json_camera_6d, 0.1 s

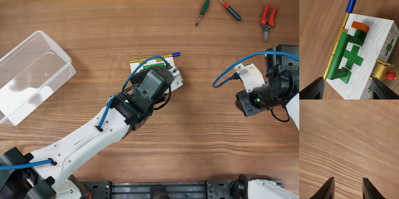R 278 10 669, -7 15 99, 92 -37 12, 30. L 7 -69 698, 14 -47 87, 47 81 36, 50. Camera 786, 0 -31 -95
{"right": {"position": [0.278, 0.010, 0.669], "rotation": [-0.380, -0.918, 0.112, 0.922, -0.367, 0.123], "gripper": 0.030}, "left": {"position": [0.007, -0.069, 0.698], "rotation": [0.874, -0.356, -0.332, 0.467, 0.806, 0.364], "gripper": 0.050}}

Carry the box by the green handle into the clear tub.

{"right": {"position": [0.278, 0.010, 0.669], "rotation": [-0.380, -0.919, 0.110, 0.922, -0.366, 0.123], "gripper": 0.030}, "left": {"position": [0.011, -0.092, 0.685], "rotation": [0.932, -0.222, -0.287, 0.319, 0.877, 0.359], "gripper": 0.050}}
